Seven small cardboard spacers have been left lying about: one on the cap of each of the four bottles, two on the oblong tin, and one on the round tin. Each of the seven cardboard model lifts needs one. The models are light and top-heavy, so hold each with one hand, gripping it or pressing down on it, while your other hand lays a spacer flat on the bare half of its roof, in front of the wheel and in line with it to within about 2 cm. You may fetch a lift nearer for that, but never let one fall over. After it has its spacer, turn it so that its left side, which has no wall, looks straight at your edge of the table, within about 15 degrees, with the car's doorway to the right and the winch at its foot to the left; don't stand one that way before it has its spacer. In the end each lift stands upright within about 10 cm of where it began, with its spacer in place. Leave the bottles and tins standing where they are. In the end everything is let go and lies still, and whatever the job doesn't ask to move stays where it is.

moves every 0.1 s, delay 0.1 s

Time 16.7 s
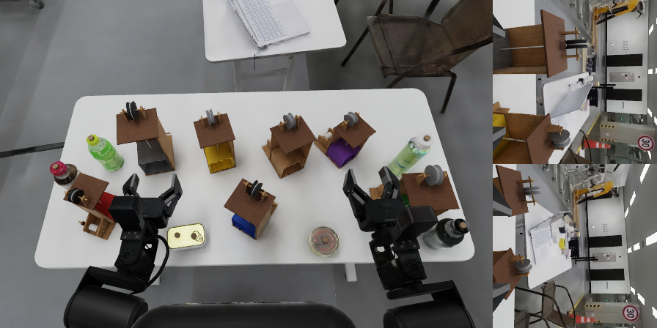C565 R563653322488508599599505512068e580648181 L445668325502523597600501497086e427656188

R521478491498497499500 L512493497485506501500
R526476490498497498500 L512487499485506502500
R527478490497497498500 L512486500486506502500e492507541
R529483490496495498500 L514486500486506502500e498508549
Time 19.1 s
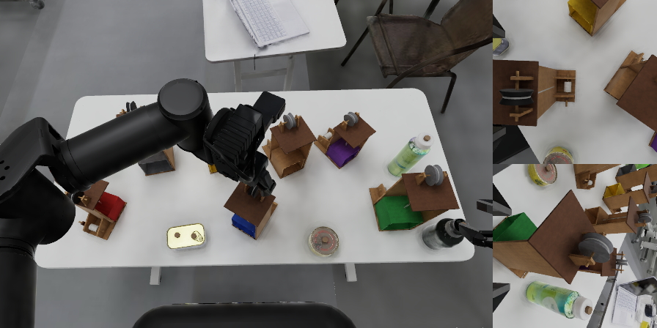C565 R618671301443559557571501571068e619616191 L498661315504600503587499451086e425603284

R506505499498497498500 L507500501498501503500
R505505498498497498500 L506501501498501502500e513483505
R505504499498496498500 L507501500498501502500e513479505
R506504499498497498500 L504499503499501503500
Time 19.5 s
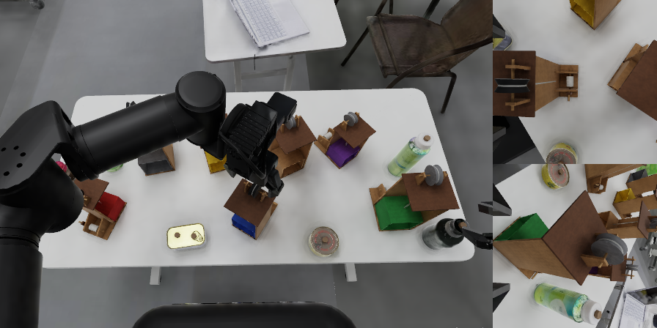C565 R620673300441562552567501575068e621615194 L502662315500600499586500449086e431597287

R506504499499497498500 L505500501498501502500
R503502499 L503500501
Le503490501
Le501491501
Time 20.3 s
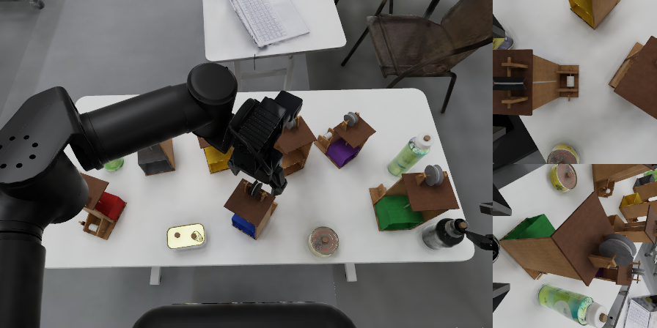C565 R622674299441564550565500576068e622615196 L503662315498600497586500448086e435592288

hold
R500505501500500500460 L501505500
R499509501500500500460 L501509500
R499511501500500500467 L500512500
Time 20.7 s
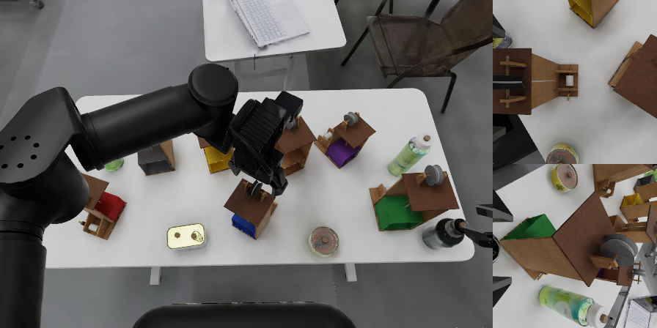C565 R622676299441564549564500577038e622615197 L503663315498600497586500448086e435593288

R500511501500500500486 L500513500e503496501
R500507501500501500495 L500508500e503492501
R500506501 L497505502
R500507500 L499506502
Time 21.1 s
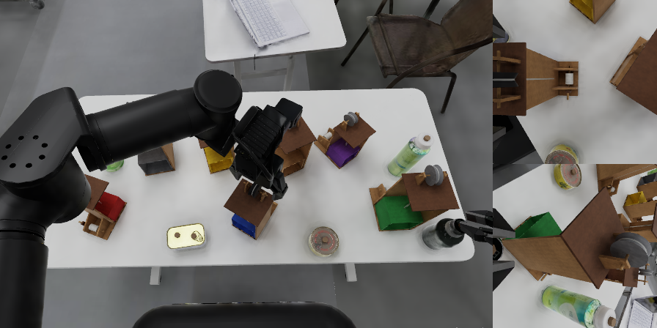C565 R622679300441564550565500576025e621616198 L503667315498600497586500448086e436593288

R500506500 L499506500
R500505500 L499506499
R500506500 L499507500
R500505500 L499507500
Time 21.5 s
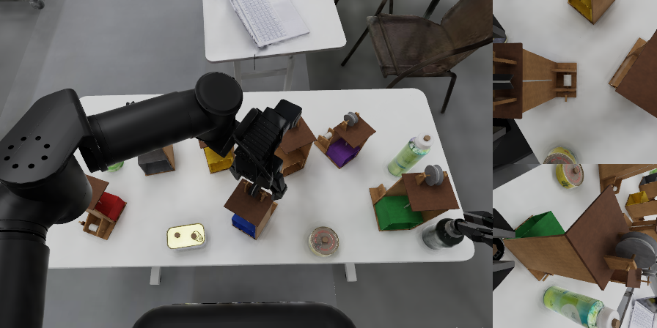C565 R622682300441564549564500576025e621617198 L503669315498600497586500448086e436593288

R500504500 L499506499
R500502500500500500475 L500504499500500500460
R500501500500500500475 L500501500500500500460
R500501500500500500487 L499500500500500500460
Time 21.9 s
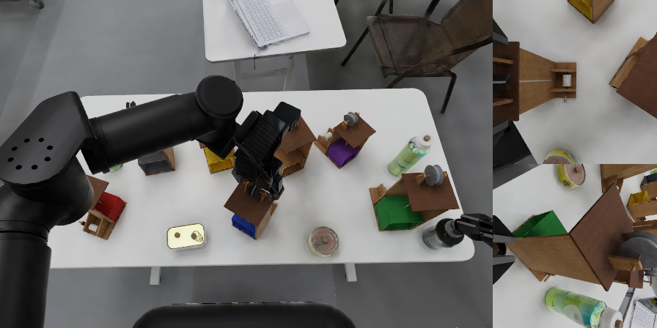C565 R622682300441564549564500576013e621617199 L503670315498600497586500449062e436594288

R500501500500500500487 L500500500500500500460
R500500500500500500487 L500500500500500500460
L499500500500500500460
R500486499 L499494501500496500490
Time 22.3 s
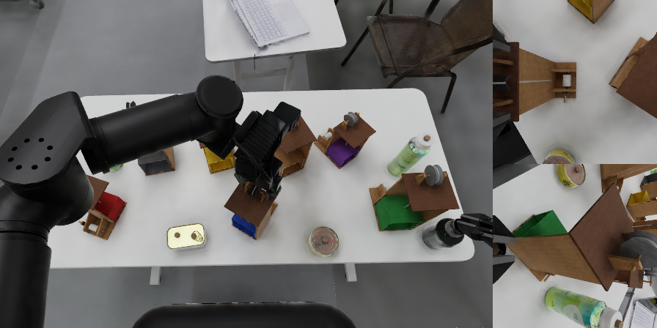C565 R622682300441564549564500577013e621617198 L503670315498600497586500449062e436594288

R499472500 L500487502500491500490
R498464501 L499490505500488500490
R497464500 L498496506500487500490
R498472500 L498500503500490500490
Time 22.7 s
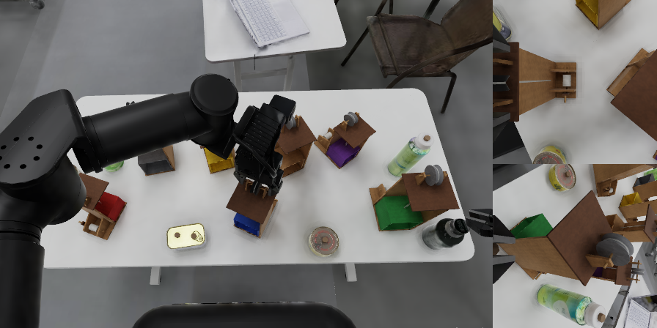C565 R621670300441564549565500576013e622613195 L503667317499600497593500463062e433593287

R492473501 L499500502500489500490
R485471501 L499500503500486500490
R485474502 L498501503500489500490
R482479502 L499500503500487500490
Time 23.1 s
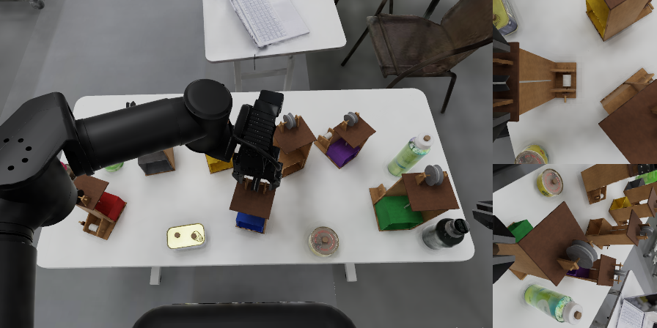C565 R616659301441564549564500577013e622611192 L503667318499600497598500479062e430594287

R477480503 L500500504499483500490
R471480504 L499500503499482500490
R470482504 L499500504500481500490
R469486503 L499500503500481500490
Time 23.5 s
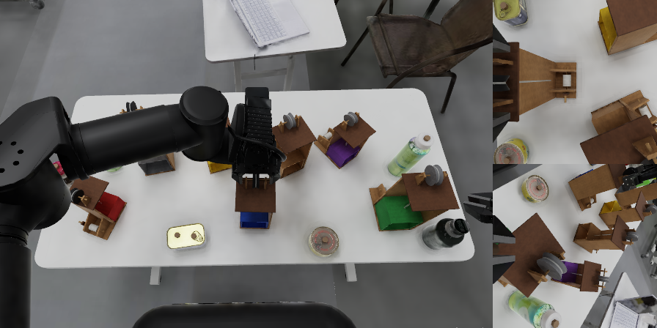C565 R606652302442565549565500576013e622610191 L503667320500600497600500506062e428595286

R468488504 L499500503500482500490
R467493504 L499500503500482499490e494514497
R466496504 L500499503500482499490e495516496
R465501504 L501501502499481499490
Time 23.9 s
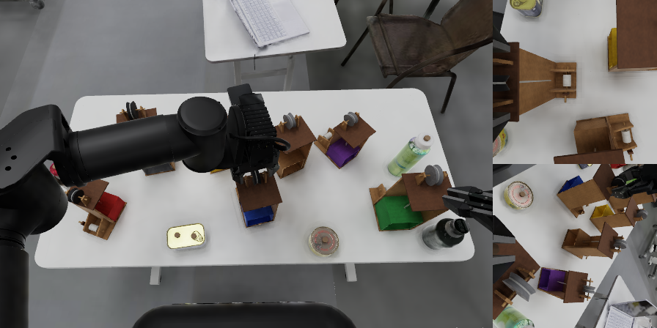C565 R593649304442564550565500576013e622610191 L502667322501600497594500533062e426598285

R465504505 L500500503499482499490
R465505504 L500500503499482500490
R464505504 L500500503500481500490
R465505504 L501502502500482500490e503515497
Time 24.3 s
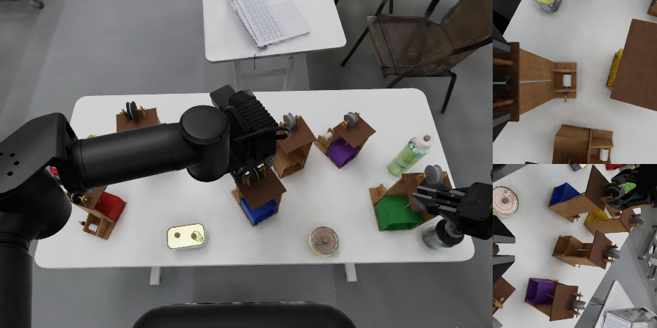C565 R580651305442564550565500576013e623611194 L501667324502600497581500559062e426602285

R465505504 L501504502500484500490e505517497
R465505504 L502509499499490499490
R464505504 L502510499499497499490
R465505504 L501506500
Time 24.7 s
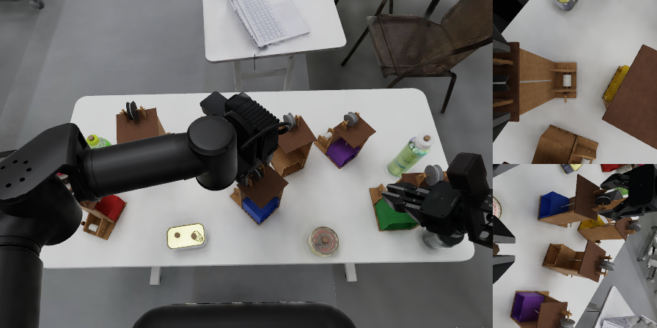C565 R566654307442564550565500576013e624611201 L502670325502600497571500570062e427605284

R465505504 L500502500
R466505504
R466505504e502500525
R465504504e501502527
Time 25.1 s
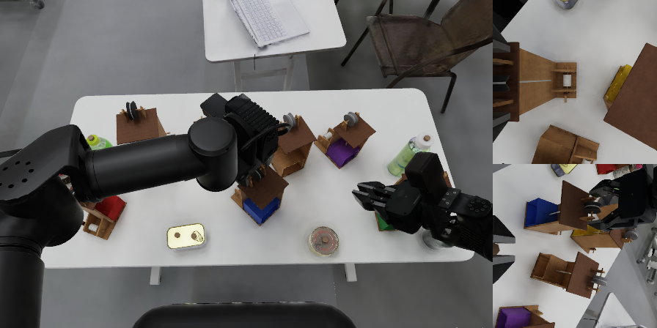C565 R552656309442564550565500576013e625610210 L502670325502600497571500570062e427606284

R465503505
R466503505
R466503505
R464502506
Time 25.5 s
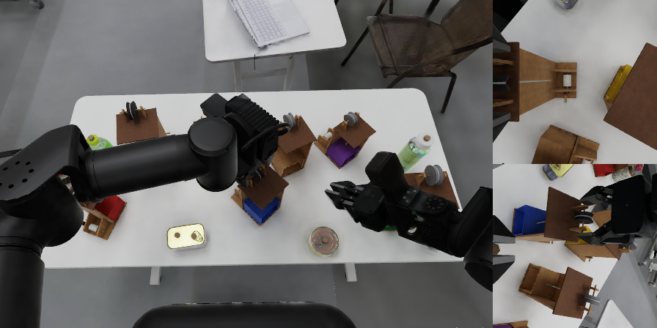C565 R539659310443565549565500576013e623615220 L502670325503600497571500570062e427606284

R463501506
R462501506
R463501506
R464503506
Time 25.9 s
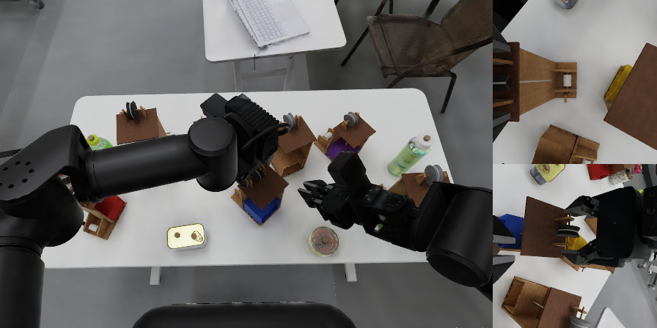C565 R525661312442565549565500576013e615627229 L502670325503600497571500570062e427606284

R467505506
R478503503
R485506503
R488510505
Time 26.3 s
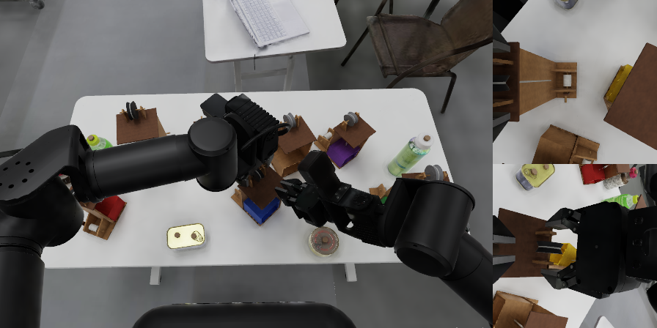C565 R516664314442564550564499576013e608634234 L502670325503600497571500570062e427606284

R487511503
R490507502
R492507502
R494506503
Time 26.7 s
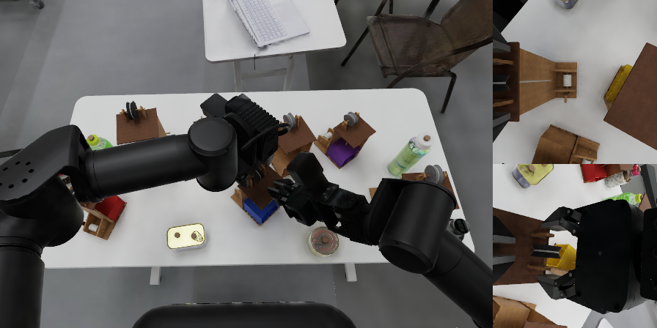C565 R512668315442564549564500576013e605637236 L502670325503600497571500570062e427606284

R495506502
R495505502
R495505502
R495505503
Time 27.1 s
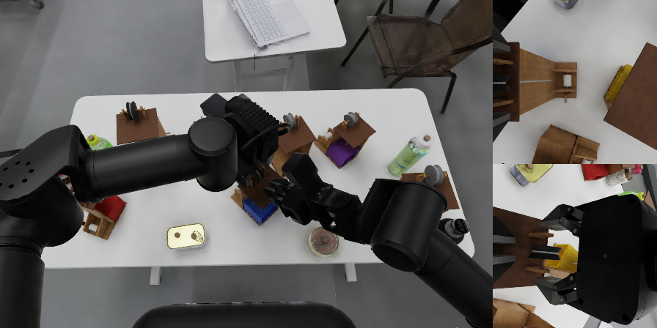C565 R510670316442565549564500576013e604638237 L502670325503600497571500570062e427606284

R497503502500500501514
R498500500500500501511
R500500500500500500509
hold
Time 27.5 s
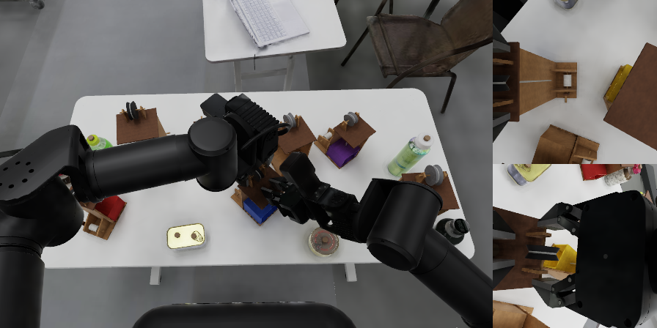C565 R510670317441564550564500576022e603638237 L502670325503600497571500570062e427606284

hold
hold
R507490494
R513479490
R522478496501501500540 L499494499500496500490
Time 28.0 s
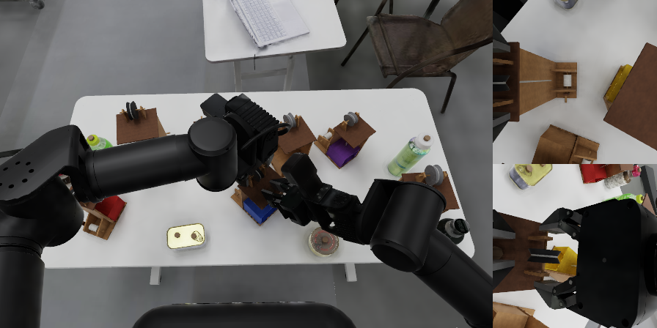C565 R511667314441564549564501577023e605636236 L502670325503600497571500570062e427606284

R526483501501501500540 L498487499500492500490
R530489506501500499532 L499489498501489500490
R531491510501500500514 L498493499501486500490
R533493513500501500505 L497496498500485500490
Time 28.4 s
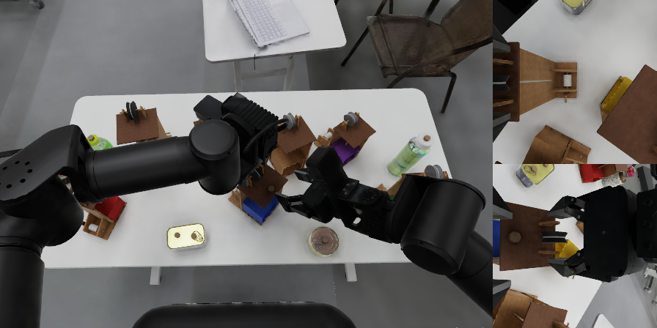C565 R522661316440563549564501577066e612630233 L500668324502600498558501581062e427606284

R534495513 L498497497500484499490
R534495514 L498498496501484499490
R534495513501501500500 L499498496501484499490
R534494513 L499498497500484500490
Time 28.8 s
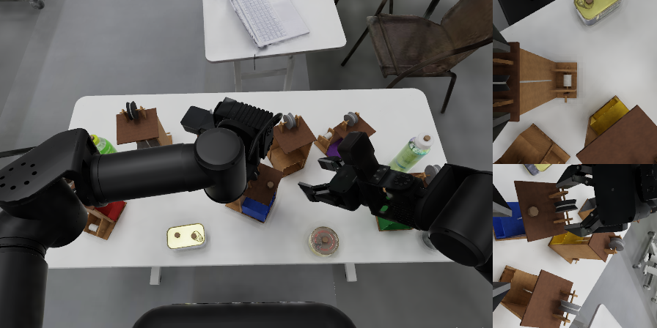C565 R534658321440563549564501577067e618622230 L498668323503600499536500593062e429607284

R535495513 L499498497500483500490
R534495513 L498498497500483499490
R534494513501501500500 L498498497500484499490
R533494513 L499500497500485500490
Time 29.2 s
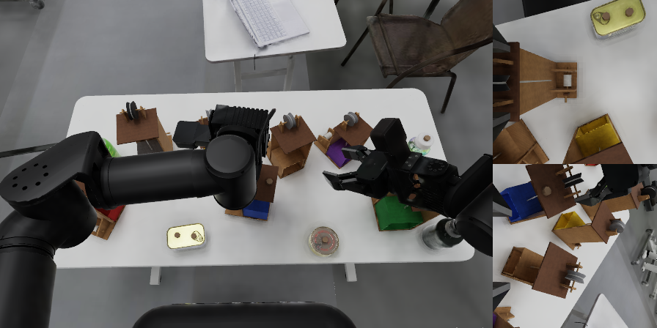C565 R547656327439562550564501577067e622616227 L496668322503600499511501599062e432609284

R534495513 L500503497501485500490
R533494513 L500507499501491500490
R533494513501501500500 L501508499
R533494513 L500504500500500499524
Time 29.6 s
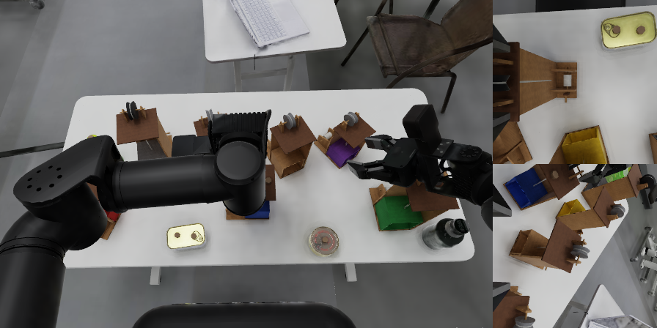C565 R560653332439561550564501577067e624611226 L496670321503600500498500600062e434611284

R534494513 L500501500500500499524
R533493513 L500500500500500500521
R533492514502500500500 L501498501500500500506
R533493514 L500485501
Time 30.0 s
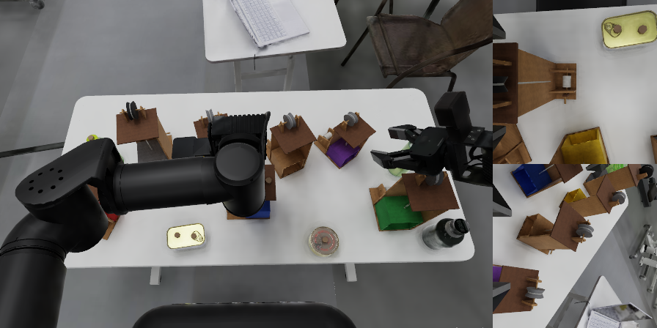C565 R573651337439561551564500577067e625608227 L496671321503600500498500600085e434610284

R533495514 L500472502
R532496514 L497467510501507500500
R532497514501501501500 L493470517501512501500
R531498514 L488480521501515502500
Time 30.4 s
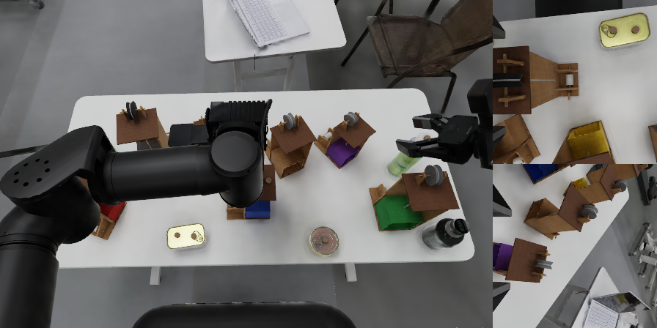C565 R586650342439561551564500577067e625608229 L495661323503600499508501600085e432605285

R531499514 L488489522501516503500
R530500514 L487496522501516503500
R530501514501501501500 L488497523502516502500
R526511513 L487499523502516502500
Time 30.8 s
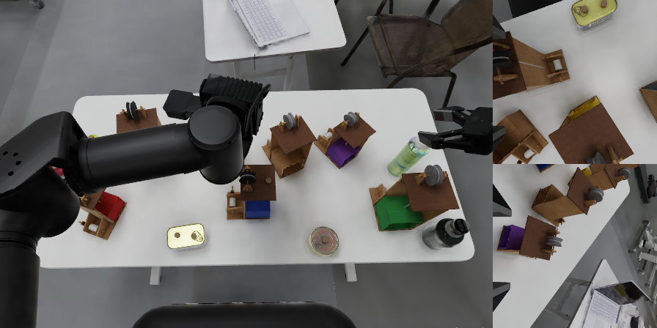C565 R599651347439560551564500577067e622611234 L491658332499600500533500594085e427600285

R522519511501500501500 L487500522501517503500
R515527508 L487500522501517503500
R513529507 L487500523502516502500
R506517504 L487500523502516502500
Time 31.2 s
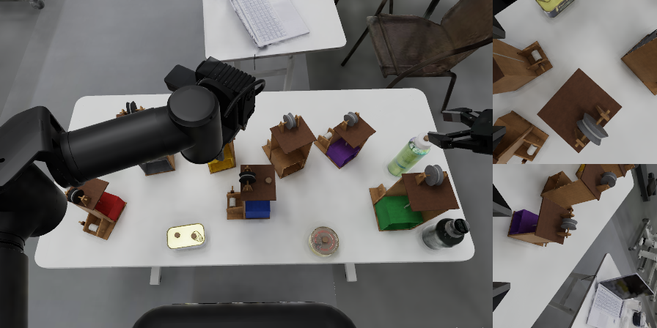C565 R607661351439560552564500577067e619615239 L487659340496600503557500582085e424598285

R501505502 L487501523501516502500
R499498502 L487500523502516502500
L487500523502516502500
L487500523502516502500
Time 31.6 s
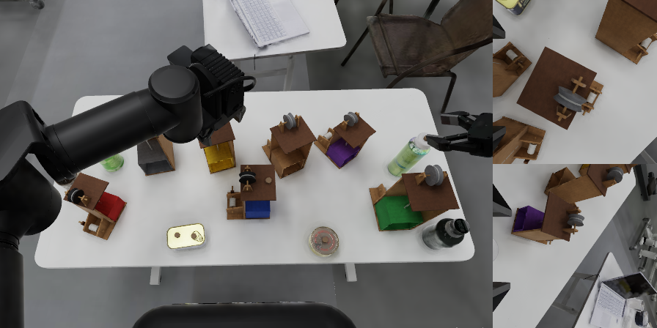C565 R607662351439559552564500576067e618617240 L481660349495600506576500565085e424596285

L488500524503517501500e508500502
L493499515502509501500e505502501
L495500511501507500500
L496501512501511500500
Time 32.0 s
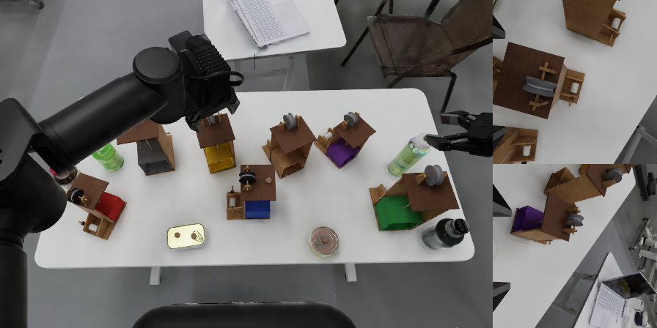C565 R607662351438559552564500577067e618617240 L478661355495599509587500550085e426596286

L492500514501510501500
L495498510501505501500
L497498508502504501500
L497499508502505500500
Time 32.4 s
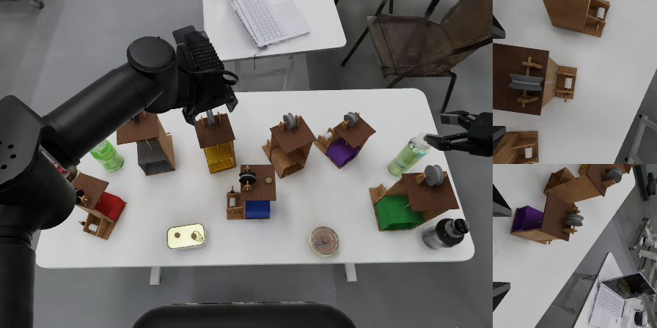C565 R607662351438559552564500577067e618617240 L476662359495599511592500540085e430595287

L496499508501505500500
L496498508501505501500
L497498508501505501500
L497498508501505500500
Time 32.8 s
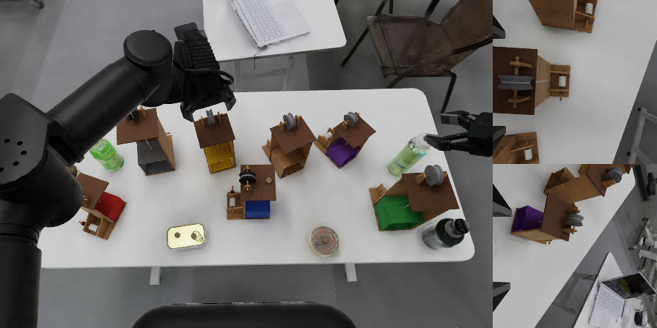C565 R607662351438559552564500577067e618617240 L475662362496599512595500533085e433594287

L497498506501503500500
L498497504
L500498502
L501498501
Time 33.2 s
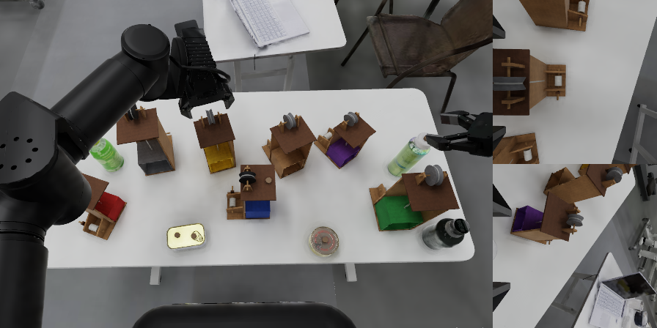C565 R607662351438559552564500577067e618617240 L474662363496599513595500530085e435594287

L501498501
L500498501
hold
hold
hold
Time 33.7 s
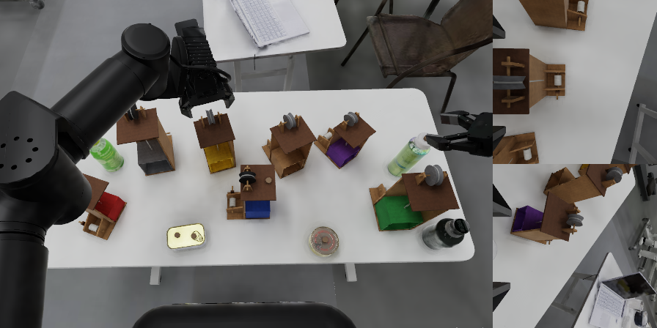C565 R607662351438559552564500577067e617617241 L474661364496599513595500530085e435593288

hold
R500504500500500501460 L500504501
R501509500500500501460 L500509502
R501512500500501500468 L500513501
R500512500500500500487 L500514500
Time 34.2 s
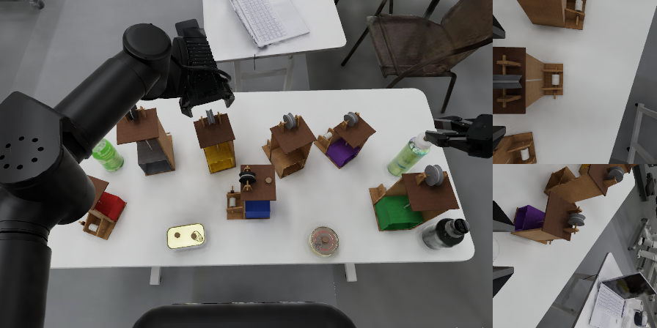C565 R607664352438559552564500576032e617618241 L474663365496599514595499530085e437594288

R500508499 L500510500
R500507500 L500508500
R500506501 L499509500
R499506500 L500508499
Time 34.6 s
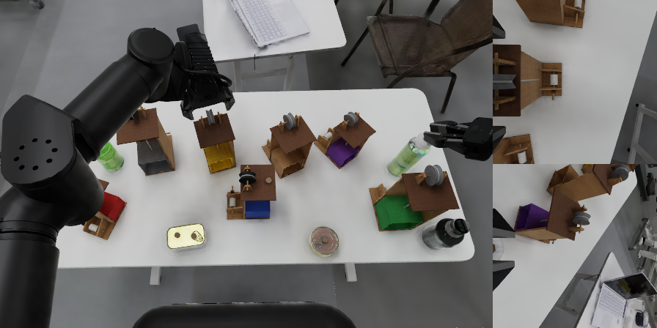C565 R608668352438559552564500577024e616619242 L474667365496599514595499530085e440595288

R499506500 L500508499
R500506500 L500508500
R500505499 L500508499
R500503500 L500507499
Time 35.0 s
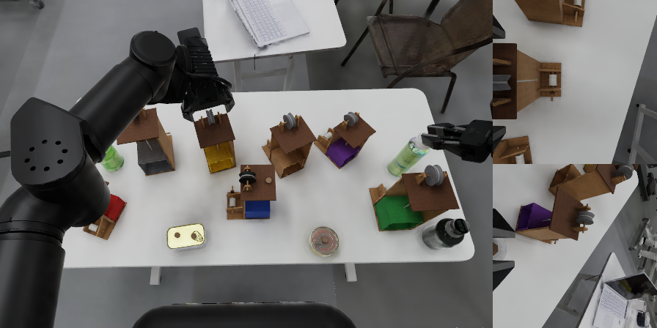C565 R607669352438559552564500577024e615620242 L473669365496599514595499530085e441596288

R500502500500500500475 L500504499500500500460
R500502500500500500475 L500502499500500500460
R500501500500500500486 L500501499499500500460e504503500
R500501499500500500487 L500501499499500500460e505503500
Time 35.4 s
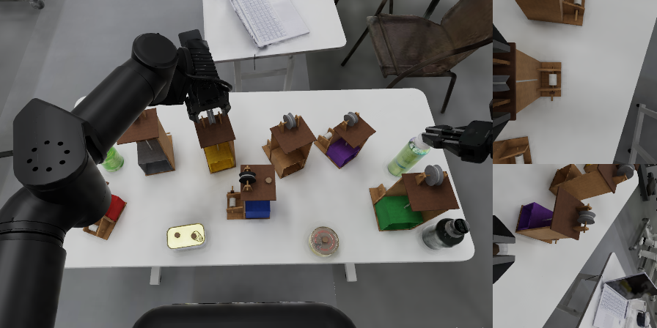C565 R608670352438559552564500577013e615621243 L473670366495599514595500530062e442597287

R500500499500500500487 L502502499499500499460
L501502499500500500460
Le498501500
hold
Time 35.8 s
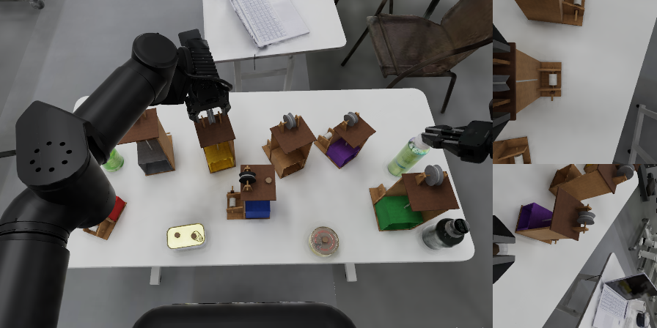C565 R607670352438558552564500577013e615621242 L474670365496599514595500530062e442597287

hold
hold
hold
hold
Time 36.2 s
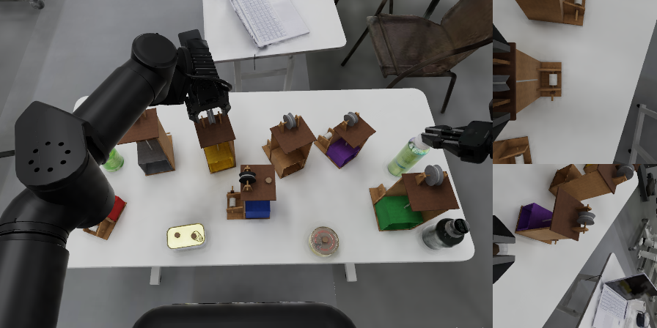C565 R607670352438558552564500577013e615620242 L474670365496599514595499530062e441597287

R498486500 L498494501500496500490
R496472501 L496487501500492500490
R487469502 L495489503500487499490
R478474503 L496493505500485499490
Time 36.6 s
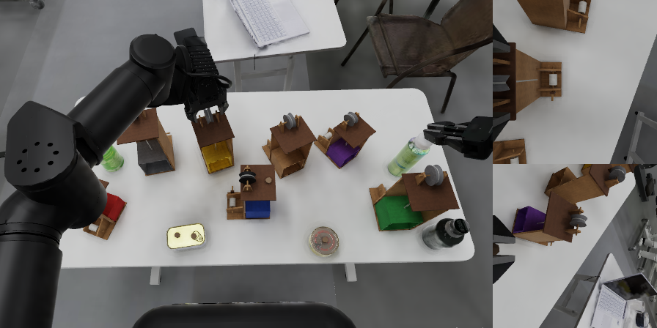C565 R605662352438559552565500576013e617618241 L471667366493599513591501541062e438597287

R470482502500498500490 L496497504500484499490
R469485502 L494497504501483499490
R467487503501498500490 L494498503501482499490
R467488503 L495498503500482499490
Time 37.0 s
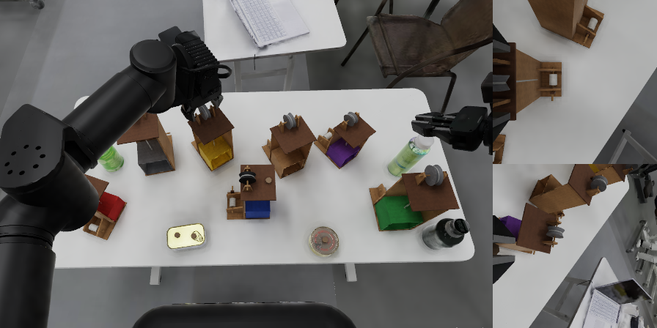C565 R593656352437559551564501577013e618617239 L468667367490599511578501563062e435599287

R465491503500498500490 L495498504500482499490
R464494503 L495497504500482499490
R462495504501498500490 L497500503500483499490
R462496504 L497502503501484499490
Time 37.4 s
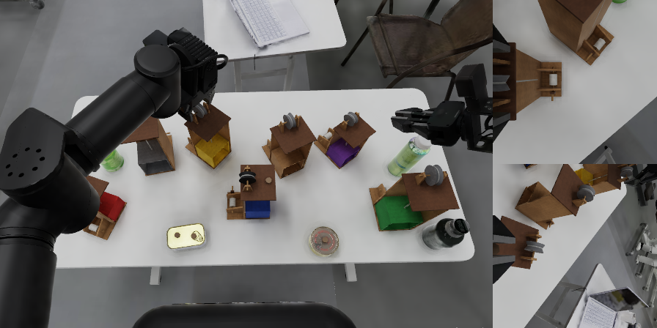C565 R580654353437560550563500578013e617618240 L465668368488599508558501581062e435600287

R462496504501497501490 L498506502500490499490
R462497504501497501490 L500507501500497499490
R462497504 L502503501
R461496503500498501490
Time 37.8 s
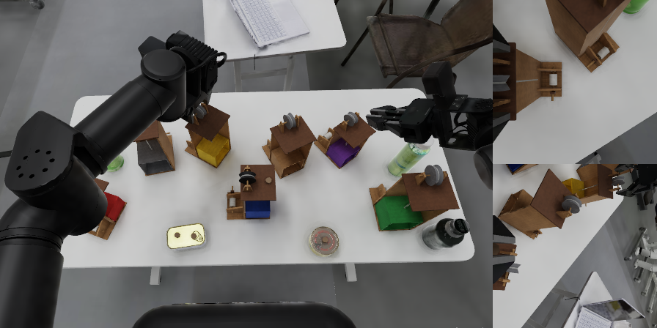C565 R567654354436559549561500579013e614621243 L464670369488599507551500586062e437602286

R462495503501497501490
R462495504
R462496504
R462496504500498500490
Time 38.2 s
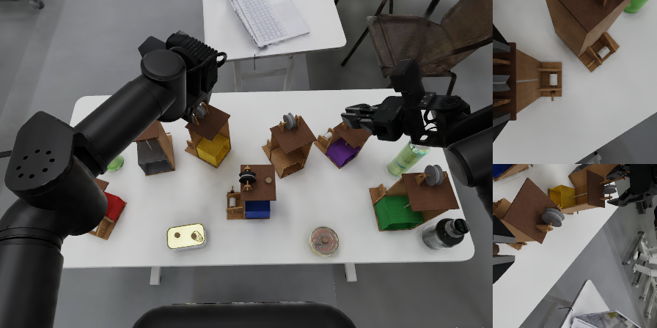C565 R551654355435559548560500580013e609624248 L464670369488599507551500586062e437602286

R462496504500497500490
R462495504501497501490
R462495504e480511514
R462496503e479511514
